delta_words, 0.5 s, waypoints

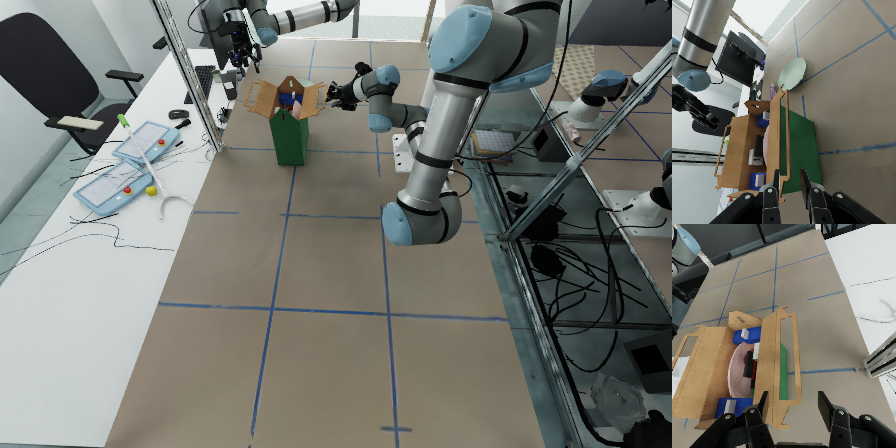R -356 666 1228, 21 83 -51, -96 28 5, 64. L -13 678 1047, -59 61 53, 70 71 -4, 29. Camera 996, 1 83 57, 100 -1 0

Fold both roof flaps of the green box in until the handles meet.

R right 2 down 5 tipaway 0 close 1 L right 0 open 1
